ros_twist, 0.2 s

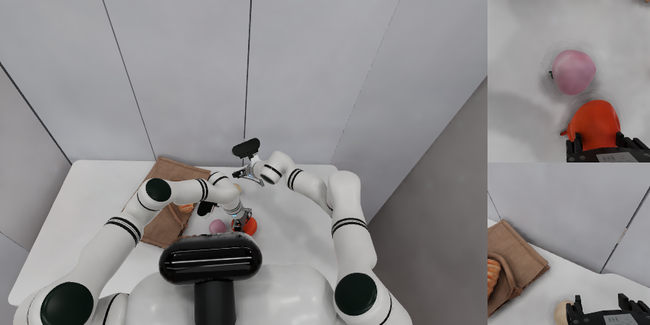R 567 -62 136, 57 23 -79, 45 -89 7, 59. L 379 -63 57, 12 -22 -97, 94 -29 19, 51. Camera -95 -26 1018, 62 -3 -78, -2 -100 3

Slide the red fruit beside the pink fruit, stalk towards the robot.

right_twist: {linear: {x: 0.000, y: 0.000, z: 0.000}, angular: {x: 0.00, y: 0.00, z: 0.00}}
right_gripper: {position: 0.059}
left_twist: {linear: {x: 0.001, y: 0.005, z: -0.002}, angular: {x: 0.01, y: 0.00, z: 0.03}}
left_gripper: {position: 0.059}
